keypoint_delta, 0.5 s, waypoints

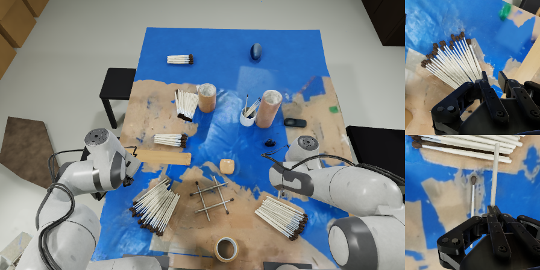R 366 1060 362, 3 100 -3, -95 4 32, 6. L -302 932 326, 1 100 0, -31 0 95, 25. Camera 1140, 0 87 49, 100 0 0

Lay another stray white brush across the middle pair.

R301497458492500518501499498 L500500500501500496499500504
